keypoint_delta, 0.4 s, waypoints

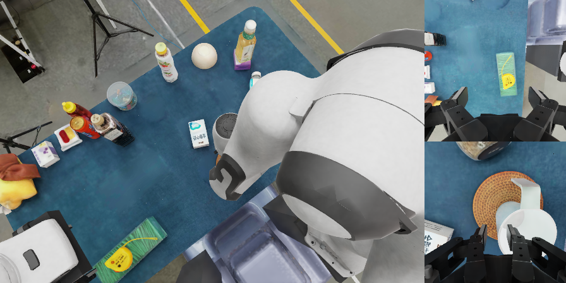R 59 887 138, 6 100 -7, 57 -8 -82, 29. L -243 471 -102, 0 100 1, 59 1 -81, 85. Camera 985, 0 98 21, 100 0 0

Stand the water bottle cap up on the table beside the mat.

R499482501478504532524497467
